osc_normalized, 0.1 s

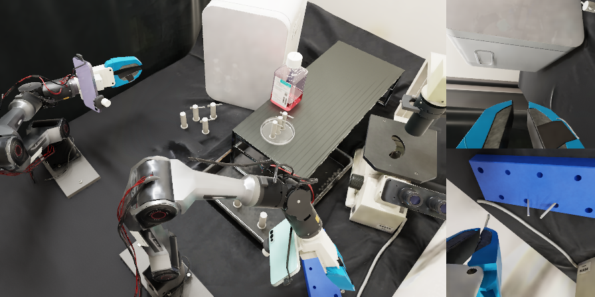R 259 -589 103, 17 -56 -81, 75 61 -26, 2. L 318 241 213, 98 -15 -17, -18 -12 -98, 13. Camera -108 -562 904, 44 44 -79, 71 -71 0

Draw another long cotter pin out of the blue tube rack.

[0.000, 0.001, 0.002, 0.000, 0.000, 0.000, 1.00, 0.000, 0.000, 0.000, 0.000, 0.000, 0.000, 0.80]
